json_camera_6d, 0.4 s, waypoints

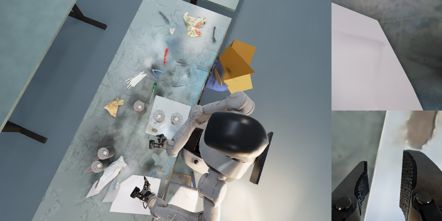R -60 227 1362, -46 -19 87, 3 -98 -19, 26. L -201 556 1205, -63 -31 71, 55 -83 13, 120. Camera 1424, -1 -16 -99
{"right": {"position": [-0.060, 0.227, 1.362], "rotation": [-0.888, 0.059, -0.455, 0.034, -0.980, -0.194], "gripper": 0.026}, "left": {"position": [-0.201, 0.556, 1.205], "rotation": [-0.548, -0.466, -0.695, 0.546, -0.829, 0.126], "gripper": 0.120}}

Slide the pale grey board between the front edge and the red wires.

{"right": {"position": [-0.059, 0.231, 1.373], "rotation": [-0.896, 0.037, -0.443, 0.057, -0.979, -0.196], "gripper": 0.026}, "left": {"position": [-0.201, 0.555, 1.205], "rotation": [-0.549, -0.466, -0.694, 0.545, -0.829, 0.126], "gripper": 0.121}}
